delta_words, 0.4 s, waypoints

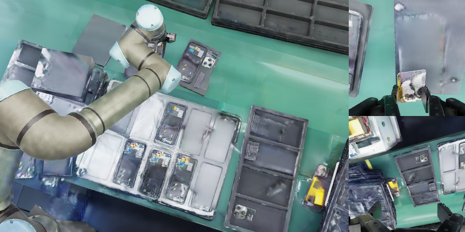R 249 961 -79, 27 88 38, -83 1 56, 88. L -59 1318 658, 4 97 26, -99 0 17, 39. Camera 1383, 0 96 27, 100 0 0

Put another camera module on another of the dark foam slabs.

L down 22 tipaway 0 close 10
